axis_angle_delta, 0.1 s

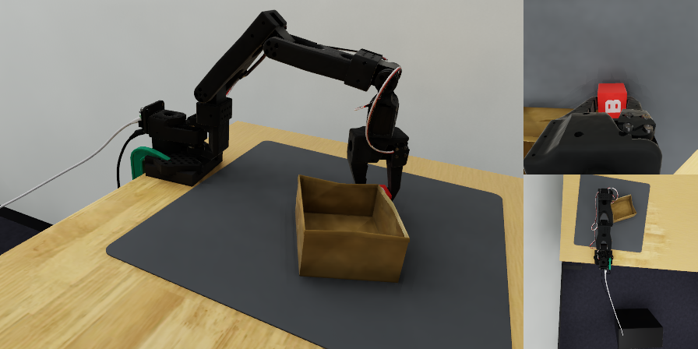R 269 -2 24, 4 0 -100, 93 37 4, 28. Camera 279 -498 275, -29 85 -44, 94 35 5

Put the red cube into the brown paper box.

rotation: 0.04 -0.05 -1.00 0.3; gripper: 0.0
